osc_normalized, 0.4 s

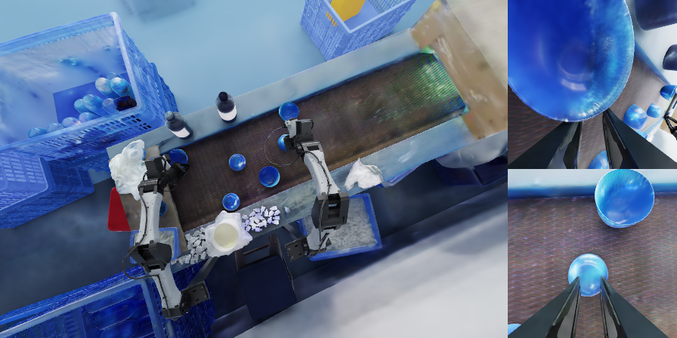R 501 -427 86, 48 -1 -88, -2 -100 1, 29. L 565 99 48, 27 -49 -83, 30 -78 55, 30. Camera 293 -151 1026, 14 -6 -99, -38 -92 0

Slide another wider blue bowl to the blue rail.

[0.002, -0.001, -0.001, -0.004, 0.006, 0.003, 0.43, 0.000, 0.000, 0.004, 0.000, 0.000, 0.000, 0.41]
